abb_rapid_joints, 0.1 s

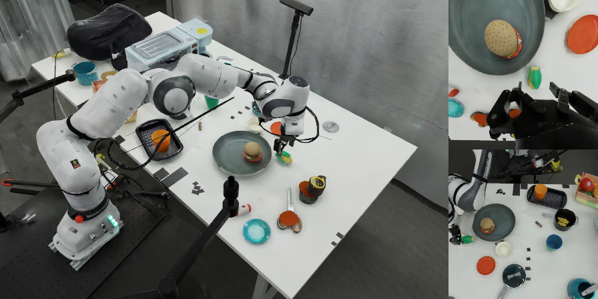R joints -16 59 -21 -68 22 124 61, 655 -377 69, 0 0 -100, 98 -18 0, 74. Camera -273 -717 1110, 56 39 -74, 57 -82 0
MoveAbsJ [-16.4,59.5,-20.8,-67.6,21.7,123.8,61.2], vmax, fine, tool0;
g_MoveTo 73.6;

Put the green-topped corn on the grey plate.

MoveAbsJ [-17.6,64.4,-19.5,-63.5,21.6,125.0,60.5], vmax, fine, tool0;
g_MoveTo 73.8;
